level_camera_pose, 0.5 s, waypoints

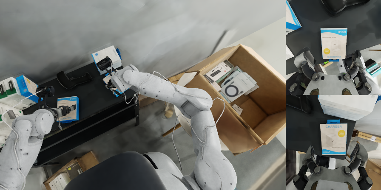R -142 789 384, -32 86 39, 77 0 64, 120. L -403 783 225, -7 86 51, 99 0 13, 120. Camera 862, 0 94 35, 100 0 0
R465697346468586539577500564120 L399696306493586551599500513120

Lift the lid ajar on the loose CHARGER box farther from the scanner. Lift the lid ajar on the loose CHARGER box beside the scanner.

R463711348468587538577500564120 L399710309493587549599500513120
